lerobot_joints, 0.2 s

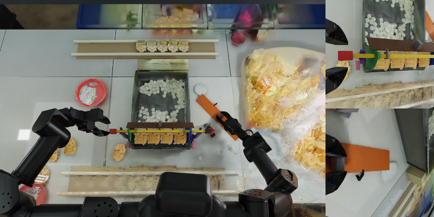R joints -19 -45 46 -64 -22 -7 11, 531 -305 29, 73 37 -58, 62 -71 33, 26. L joints -75 89 -80 -113 29 16 -68, 376 329 302, 2 -48 -88, -100 -1 -2, 42. Camera 74 59 1389, 35 0 -94, 0 -100 0
{"right_j1.pos": -19.3, "right_j2.pos": -45.0, "right_j3.pos": 46.3, "right_j4.pos": -64.5, "right_j5.pos": -22.1, "right_j6.pos": -7.2, "right_j7.pos": 10.8, "right_grip.pos": 25, "left_j1.pos": -74.9, "left_j2.pos": 89.3, "left_j3.pos": -80.4, "left_j4.pos": -113.1, "left_j5.pos": 28.7, "left_j6.pos": 16.0, "left_j7.pos": -68.2, "left_grip.pos": 40}

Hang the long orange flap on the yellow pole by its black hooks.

{"right_j1.pos": -17.9, "right_j2.pos": -49.8, "right_j3.pos": 45.4, "right_j4.pos": -73.6, "right_j5.pos": -24.5, "right_j6.pos": -2.2, "right_j7.pos": 9.5, "right_grip.pos": 0, "left_j1.pos": -74.9, "left_j2.pos": 89.3, "left_j3.pos": -80.4, "left_j4.pos": -113.1, "left_j5.pos": 28.7, "left_j6.pos": 16.0, "left_j7.pos": -68.2, "left_grip.pos": 40}
